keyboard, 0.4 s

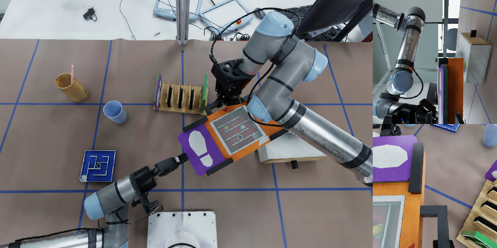R 134 622 317, -31 92 -24, -47 7 88, 16. L 3 612 109, 88 -5 48, 4 100 2, 35. Camera 820, 2 94 35, 100 -2 0

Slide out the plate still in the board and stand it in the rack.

R> x16 L> d16 r1 w9
